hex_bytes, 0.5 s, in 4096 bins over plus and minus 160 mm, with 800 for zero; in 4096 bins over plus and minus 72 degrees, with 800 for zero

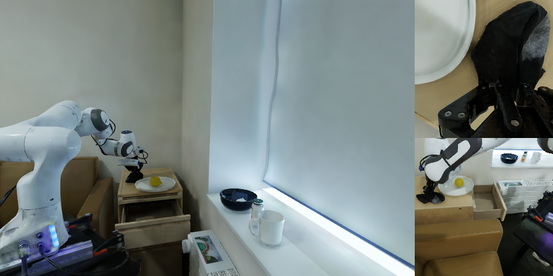R -510 467 1540, 1 92 39, -99 -3 10, 12. Camera 709, 0 13 99, 100 0 0

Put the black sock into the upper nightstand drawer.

7FF804802800800800FFD
